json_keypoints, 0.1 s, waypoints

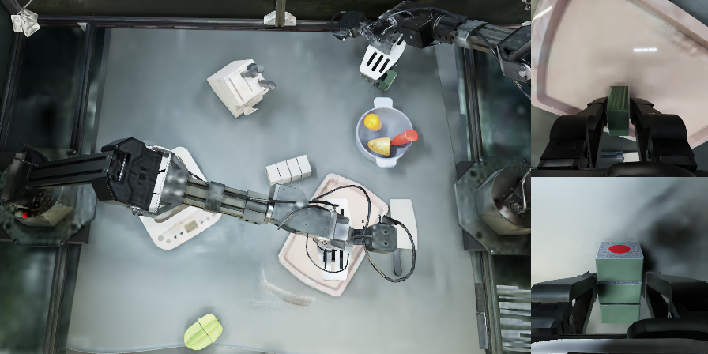R 300 -224 19, 0 0 -100, 84 -55 0, 36. L -89 -126 21, -1 -26 -97, 100 -4 0, 19. Camera -262 26 1064, 29 0 -96, 2 -100 1
{"right": {"points": [300.1, -223.7, 139.5, 276.6, -208.9, 19.3, 323.9, -239.7, 19.6]}, "left": {"points": [-88.6, -94.7, 136.5, -69.7, -126.5, 20.6, -109.0, -125.0, 20.5]}}

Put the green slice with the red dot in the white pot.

{"right": {"points": [299.7, -223.5, 139.5, 282.0, -212.0, 19.3, 318.5, -236.6, 19.6]}, "left": {"points": [-88.2, -94.4, 136.9, -76.7, -126.1, 21.1, -102.0, -125.3, 21.1]}}
